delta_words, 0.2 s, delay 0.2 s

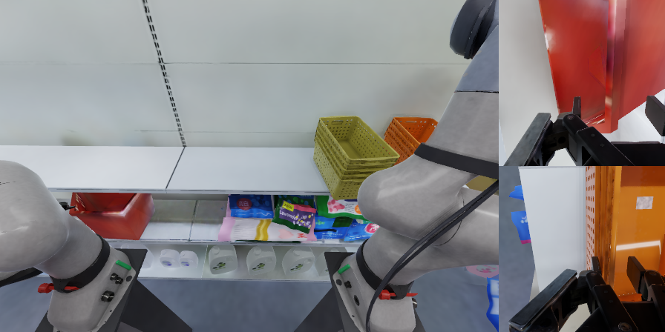R 757 439 630, -22 97 -5, -97 -21 7, 34. L -733 729 476, 2 67 75, 0 75 -67, 68. Camera 638, 0 69 73, 100 1 0

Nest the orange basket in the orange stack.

R right 14 up 126 near 24 tipright 2 close 1 L right 0 close 1
